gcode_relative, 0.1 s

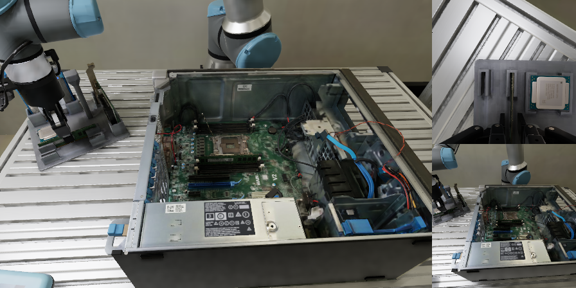R 283 -419 32, 0 0 -100, -87 -49 0, 20. Camera 764 -92 485, -69 6 -72, 7 100 1

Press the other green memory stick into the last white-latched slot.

G91 G1 X-0.2 Y0.5 Z0.1 A0.0 B0.0 C0.0 S20.1
